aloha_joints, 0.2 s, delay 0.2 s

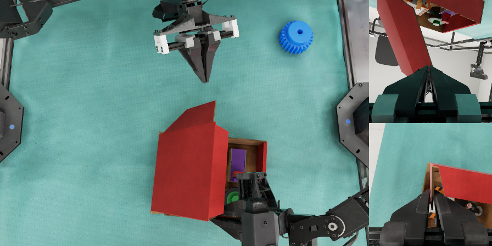R joints 39 1 31 -68 34 85, -195 -54 175, 3 79 -62, 99 4 10, 2. L joints 26 37 -25 -56 95 -86, 63 -40 193, -83 -18 -53, 33 -92 -20, 0. Camera -160 13 786, 22 -2 -98, -1 -100 2
[0.460, 0.653, -0.437, -0.978, 1.659, -1.493, 0.00, 0.676, 0.021, 0.538, -1.185, 0.587, 1.491, 0.04]

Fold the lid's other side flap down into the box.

[0.440, 0.619, -0.377, -0.982, 1.633, -1.475, 0.00, 0.676, 0.021, 0.538, -1.185, 0.587, 1.491, 0.01]
